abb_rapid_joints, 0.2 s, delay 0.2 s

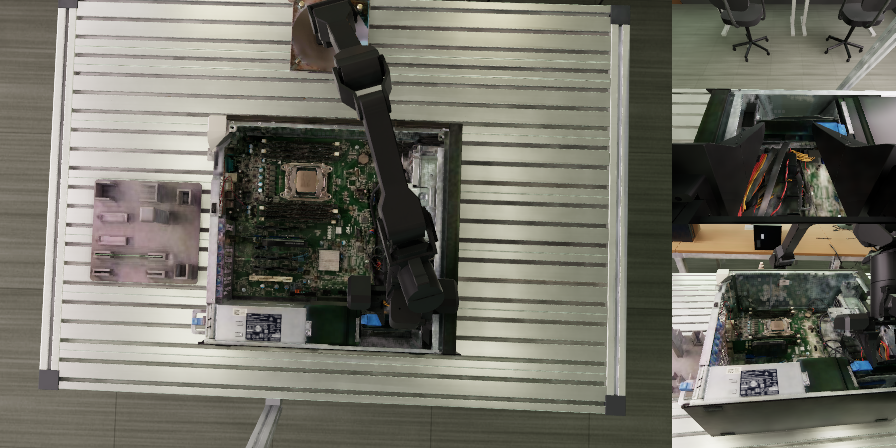R joints 12 128 120 -40 12 13, 587 84 178, 68 -7 -73, -10 -99 0, 59. Camera 467 -20 1399, -5 0 -100, 6 100 0
MoveAbsJ [11.6,128.0,119.6,-39.6,11.8,12.9], vmax, fine, tool0;
g_MoveTo 59.0;

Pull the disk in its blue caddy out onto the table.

MoveAbsJ [11.6,127.7,126.0,-44.6,12.0,12.8], vmax, fine, tool0;
g_MoveTo 85.7;
